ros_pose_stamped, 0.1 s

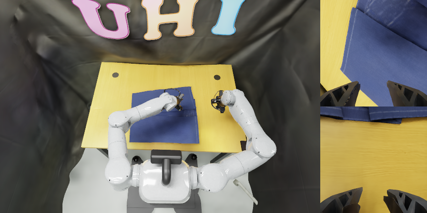R 521 -369 165, 33 7 -94, 94 3 34, 30. L 561 -101 121, 49 -35 -80, -44 70 -57, 31. Camera -94 22 1266, 47 1 -88, 3 -100 1
right_pose: {position: {x: 0.5215, y: -0.3692, z: 0.1648}, orientation: {x: 0.682, y: 0.710, z: 0.143, w: 0.098}}
right_gripper: {position: 0.0301}
left_pose: {position: {x: 0.5610, y: -0.1007, z: 0.1213}, orientation: {x: -0.294, y: 0.902, z: -0.255, w: 0.186}}
left_gripper: {position: 0.0313}

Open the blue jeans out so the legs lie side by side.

right_pose: {position: {x: 0.5011, y: -0.3932, z: 0.1700}, orientation: {x: 0.684, y: 0.710, z: 0.140, w: 0.095}}
right_gripper: {position: 0.0314}
left_pose: {position: {x: 0.5394, y: -0.1328, z: 0.1172}, orientation: {x: -0.243, y: 0.917, z: -0.245, w: 0.202}}
left_gripper: {position: 0.0317}
